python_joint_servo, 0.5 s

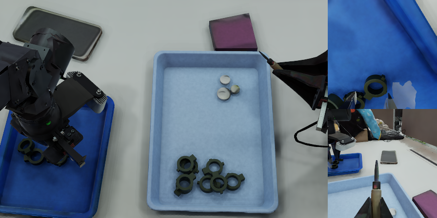R joints -5 124 61 62 -77 -1, 458 -175 121, 32 95 -1, 95 -32 -4, 10. L joints -18 115 89 -60 -1 27, 370 181 40, 0 1 -100, -70 -72 -1, 36. Camera 12 -18 860, 46 3 -89, 0 -100 -3
right.servo_j([-0.079, 2.169, 1.073, 1.087, -1.335, -0.025])
right.gripper.move(0.010)
left.servo_j([-0.307, 2.010, 1.556, -1.052, -0.017, 0.473])
left.gripper.move(0.036)

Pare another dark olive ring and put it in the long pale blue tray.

right.gripper.move(0.000)
left.servo_j([-0.306, 2.038, 1.529, -1.009, -0.014, 0.474])
